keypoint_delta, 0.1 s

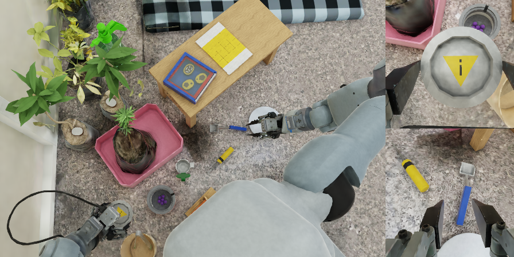R 204 1330 339, -70 71 4, -17 -21 96, 33. L -230 1226 41, 30 87 39, 74 4 -67, 85. Camera 1436, 0 97 25, 100 0 0

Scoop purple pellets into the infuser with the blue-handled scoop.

R492512509498496502505505496 L482485484492497522497497497
